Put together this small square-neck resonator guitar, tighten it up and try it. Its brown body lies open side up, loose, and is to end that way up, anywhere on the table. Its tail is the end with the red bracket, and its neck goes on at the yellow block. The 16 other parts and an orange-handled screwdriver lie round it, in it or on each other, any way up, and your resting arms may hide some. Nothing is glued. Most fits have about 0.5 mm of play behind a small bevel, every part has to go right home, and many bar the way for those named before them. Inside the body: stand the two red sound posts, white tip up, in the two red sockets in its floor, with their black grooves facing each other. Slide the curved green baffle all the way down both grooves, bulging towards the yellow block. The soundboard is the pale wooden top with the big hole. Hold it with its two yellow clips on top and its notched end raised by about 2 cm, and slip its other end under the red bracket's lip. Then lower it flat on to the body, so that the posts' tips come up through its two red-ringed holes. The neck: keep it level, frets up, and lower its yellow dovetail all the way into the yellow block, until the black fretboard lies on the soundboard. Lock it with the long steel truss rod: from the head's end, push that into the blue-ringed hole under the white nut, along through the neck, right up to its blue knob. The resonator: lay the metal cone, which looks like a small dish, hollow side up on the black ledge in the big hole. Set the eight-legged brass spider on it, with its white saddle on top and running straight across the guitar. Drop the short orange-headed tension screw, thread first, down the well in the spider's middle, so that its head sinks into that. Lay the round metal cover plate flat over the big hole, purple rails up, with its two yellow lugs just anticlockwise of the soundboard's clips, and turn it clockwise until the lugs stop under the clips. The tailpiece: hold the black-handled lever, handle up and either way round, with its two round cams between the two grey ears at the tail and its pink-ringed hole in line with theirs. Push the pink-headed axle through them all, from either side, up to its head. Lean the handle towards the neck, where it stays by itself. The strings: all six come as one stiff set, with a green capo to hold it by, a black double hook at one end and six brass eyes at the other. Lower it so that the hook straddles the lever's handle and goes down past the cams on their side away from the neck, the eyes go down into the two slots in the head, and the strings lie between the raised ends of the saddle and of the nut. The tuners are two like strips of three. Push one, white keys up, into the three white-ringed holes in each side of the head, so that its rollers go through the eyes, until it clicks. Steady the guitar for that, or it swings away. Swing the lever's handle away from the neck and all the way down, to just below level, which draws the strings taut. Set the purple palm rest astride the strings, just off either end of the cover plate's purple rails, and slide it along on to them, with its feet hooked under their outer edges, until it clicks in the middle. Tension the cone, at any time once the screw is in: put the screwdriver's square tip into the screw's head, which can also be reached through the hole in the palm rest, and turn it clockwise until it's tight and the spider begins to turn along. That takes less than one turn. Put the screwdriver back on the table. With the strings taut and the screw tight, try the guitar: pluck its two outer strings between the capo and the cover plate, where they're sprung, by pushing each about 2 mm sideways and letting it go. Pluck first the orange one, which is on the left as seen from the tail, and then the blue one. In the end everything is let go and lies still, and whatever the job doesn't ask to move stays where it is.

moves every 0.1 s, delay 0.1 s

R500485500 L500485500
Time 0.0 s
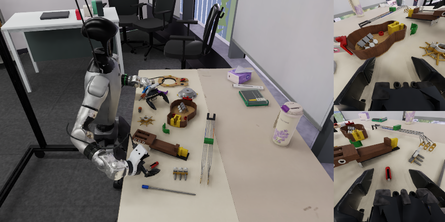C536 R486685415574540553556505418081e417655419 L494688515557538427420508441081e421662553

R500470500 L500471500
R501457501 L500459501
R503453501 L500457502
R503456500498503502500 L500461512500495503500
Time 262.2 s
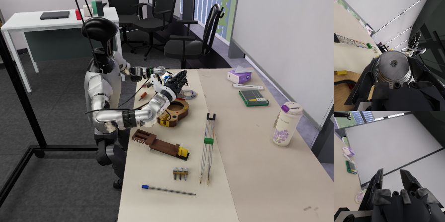C536 R515608456557471577501407464038e448627410 L514650497531477408447415503062e457657549

R484517528482489494500 L491489471479508508490
R484518528481489494500 L491489470479508508490
R485520525481489494500 L494494481486505506490
R486522524481490494500 L496495492493503503490
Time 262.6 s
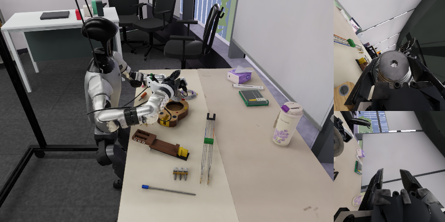C536 R510613464545487588496401487038e450627411 L511648487527460412457414526062e458660543

R487523522481490494500 L498496499
R488524520481491494500 L498498499
R487524519481491494500 L498498498
R488525518481491493500 L498497499
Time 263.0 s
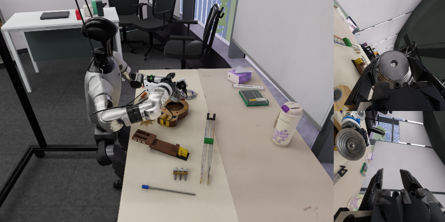C536 R506621471535506593488401511038e453628412 L511648488527460413457414526062e458661541

R489525517481491492500e510507505 L498497499
R491525515481491492500 L498497499
R492522512482492491500 L499498499
R493521511482493490500
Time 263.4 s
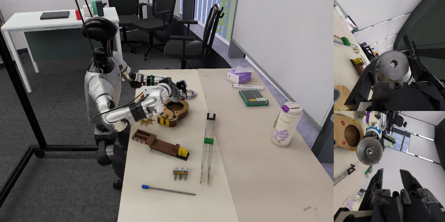C536 R503630475528525593477408532038e456629413 L511647487527459413458414528062e458661541

R494521511482493489500
R495519510482492488500
R497517509483492487500
R498518508483493487500
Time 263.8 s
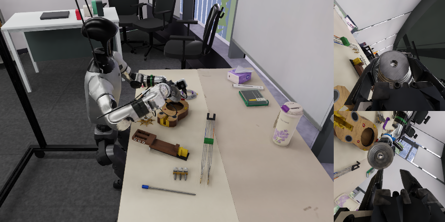C536 R502637477526542587461422549038e459629415 L511647487526459413458414528062e458661541

R500516508483493487500
R501513508484493485500
R501511508485492485500
R501511507485492485500
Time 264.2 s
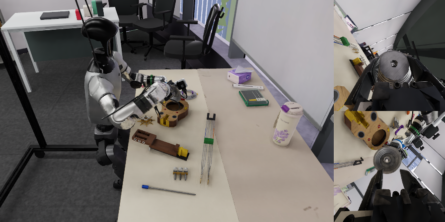C536 R502643479527554579446441559038e462630417 L511647487526459413457414528062e458661541

R501504506491494489500
R502503507492495489500
R502502508491494487500
R501501509493494489500
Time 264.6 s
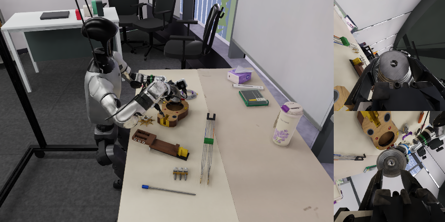C536 R503645480531560574435457562038e464630419 L511647487526459413457414528062e458661541

R502500508492494488500
R503499509492493487500
R502499509493493489500
R500500506497496494500
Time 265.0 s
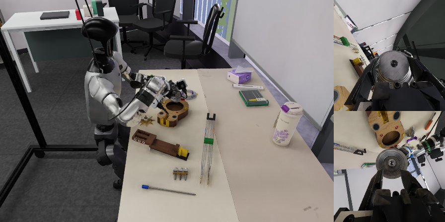C536 R505645482535562570426473561038e466630421 L511647487526459413457414528062e458661541

R499499505499498498500
R498498505
R498499505
R497499505
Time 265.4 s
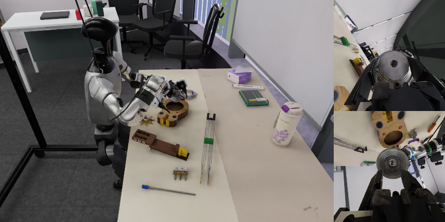C536 R505645482536563569425476561038e467630421 L511647487526459413457414528062e458661541

R498499504
R498499503
R499500502
hold
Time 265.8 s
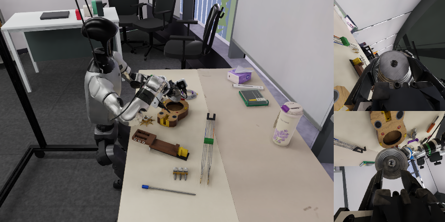C536 R505645483535562570424476560038e468630422 L511647487526459413457414528062e458661541

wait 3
R502504506500501501500
R505508510500503502500
R506509512501503502500
R506509509500504502500
R505506506500503501500
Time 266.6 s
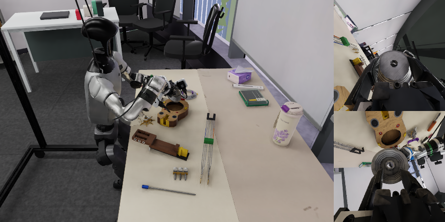C536 R506647487536563569426474562038e469632424 L511647487526459413457414528062e458661541

R504506504
R504505505
R504505505
R505505506
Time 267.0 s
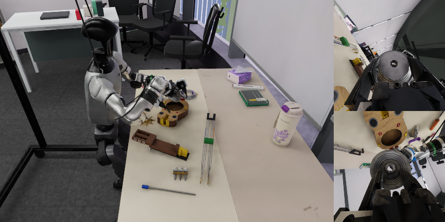C536 R507649488536564568427474563037e470633425 L511647487526458413457414529062e458661541

R505505506
R504503504
R502501502 L499502499
R501499502 L499502499
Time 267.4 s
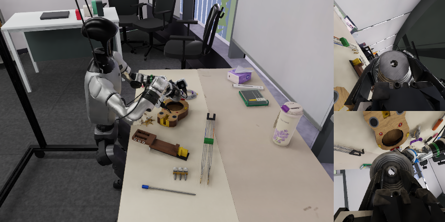C536 R508651489537564568427474564037e471634426 L511646488527458413457414528062e458661541

R501499502
R501499502
R501499502
R501499502
R500499501
R500498501
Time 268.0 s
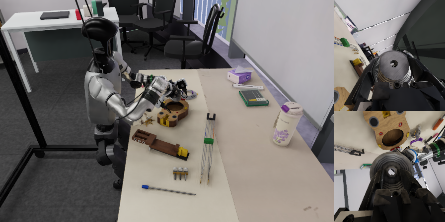C536 R508651489537564568427474564037e471634426 L511646488527458413457414528062e458661541

R500498501501500500472
R500498501501500500472
R501499501501500500484
R500498502501500500487
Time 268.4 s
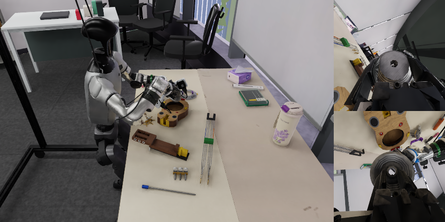C536 R508651489537564567428474564023e471634426 L511647488527458413457414528062e458661541

R500498501501500500487
R500498501501500500487
R500498501
R500498501
R500498502
R500498502
R500498501
R500498501
R500498501
R500498501
R500498501 L500500500500500500514
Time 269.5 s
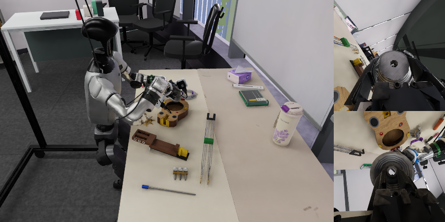C536 R508651489537564567427474564023e471634426 L511647488527458413457414528062e458661541

R500498502 L499500500500500500507
L500500500500500500505
hold
hold
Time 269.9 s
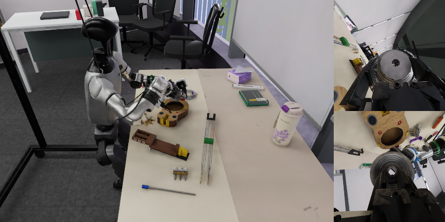C536 R508651490537563569427473563023e471634427 L511647487526458413457414528069e458661541

hold
hold
hold
hold
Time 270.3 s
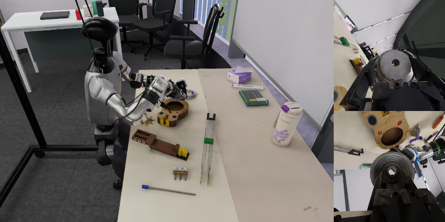C536 R508651490537563568428473564023e471634427 L511647487526458413457414528069e458661542

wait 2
L497506513
L494511525
L494510534503496498500
L497506535505493497500
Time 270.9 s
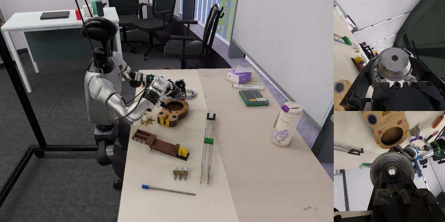C536 R508650490537563568427474563023e471634427 L510650494527460412457413526069e456660545

L501497535509489494500
L504491534511487492500
R504501503502504506490 L506490532514485492500
R509502508504509512490 L506489530514485492500
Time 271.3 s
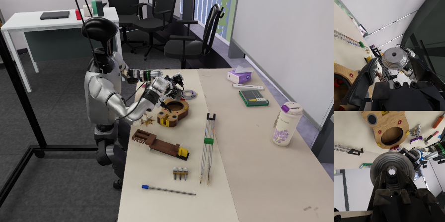C536 R508650490537563568428473564023e472633428 L510650505537471412450414507069e451658552

R512503511505513517490 L506491528515485493500
R512504510505514519490 L506492528515486493500
R512505508505514519490 L506494527516486494500
R511505508504514519490 L506495527516486494500
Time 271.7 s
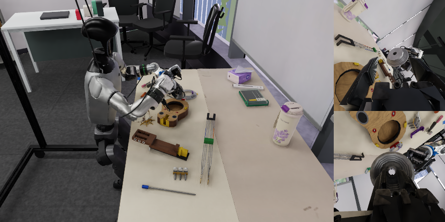C536 R512651494535566567446456572023e475633431 L512650514549487414446418482069e446656557

R510506507503514518490 L506496527516486494500
R509506507503514518490 L507496527516486494500
R509507505503514518490 L508498528517485495500
R508507505503514519490 L508499528518485495500
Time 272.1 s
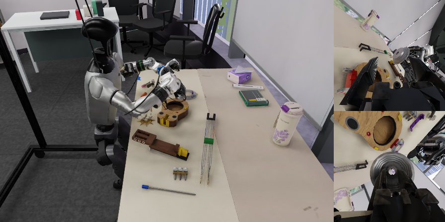C536 R516653497532570564469444577023e477632435 L514650522562501421447426458069e443653561

R507507504502514519490 L509500529518485495500
R506507504502514519490 L509500529518485495500
R504507504502513518490 L509500531518484496500
R503507504502513518490 L509499532518484496500
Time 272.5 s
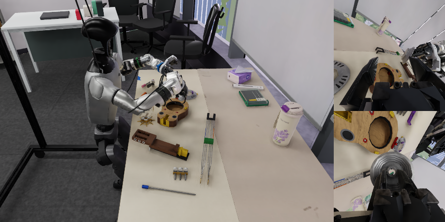C536 R518655498526575560496438579023e479632439 L517652531574514434454439435069e440651563

R502507505502513518490 L509498533518484495500
R502507505502513518490 L509498533518484495500
R501507505503513518490 L509498534518484495500
R500507505503513518490 L508497535518484495500
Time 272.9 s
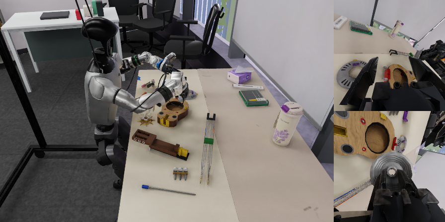C536 R519658499519579559522438576023e480633442 L520653540584523451464456418069e438650565

R499507506503513518490 L508496536518484495500
R498508506503512519490 L508495536518484495500
R497509506504512519490 L507494536518484495500
R497509507504512519490 L506495537518484495500
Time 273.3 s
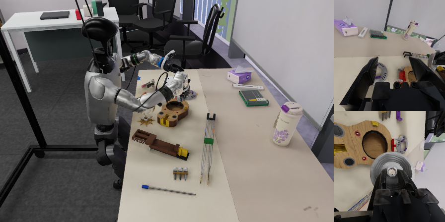C536 R519661501511580559546443568023e480635445 L523653551592528471478475406069e437648566

R496509507504513518490 L506494537519484494500
R495509508504513518490 L506493536519485494500
R495509507504513518490 L505493534519485494500
R494508509505512518490 L504493533520486494500
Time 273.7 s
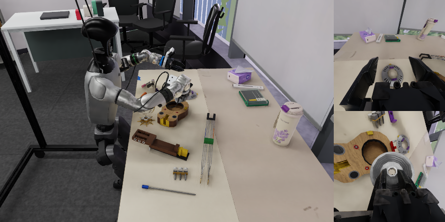C536 R518664504504579561568453556023e480637448 L525652562596527493494495400069e436648566

R493510509505512518490 L503492532520486494500
R492511509504513518490 L503492531521487494500
R492511509504513518490 L503492529521487494500
R492511510504513517490 L503492527521488494500
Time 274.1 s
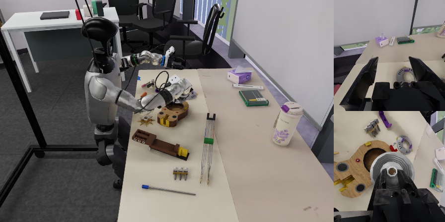C536 R516668506498576565585468541023e479640450 L526651571597521512509517402069e437648566

R491512510504513517490 L501492518515493495500
R490513510503513517490 L500494511508496497500
R489513509502512516490 L499494506504498498500
R489511508501510513490 L499496506
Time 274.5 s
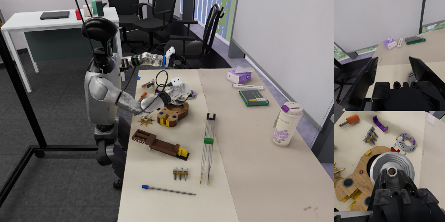C536 R513673509493573568596486525023e478643451 L527650574597516520515528405069e437648566

R491509506501508510490 L499496505
R492507506501506508490 L499496505
R492506505500505507490 L499496504
R492505505500504506490 L499497503
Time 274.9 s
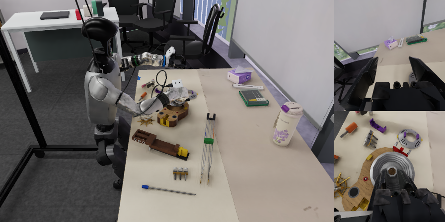C536 R511677510492572569599497514023e477646452 L527650575597515521516529406069e437648566

R492505504500503505490 L499498502
R493506505501503505490
R493505505500503504490
R495502504
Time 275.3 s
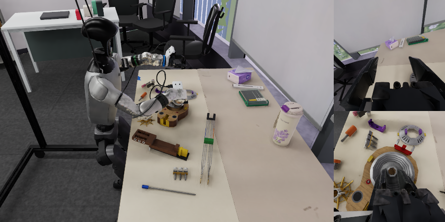C536 R510679511491571569600504508023e476647452 L527649576597514521516529406069e437648566

R496500503
R497499503
R497498503
R497498503
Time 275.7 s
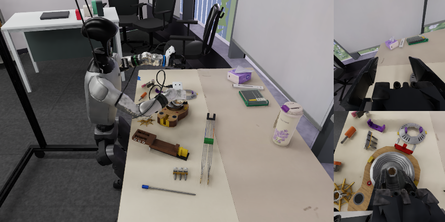C536 R509679510492572569600505507023e476648453 L527649576597514521516530406069e437648566

R497499503
R498499503
R498500502
hold
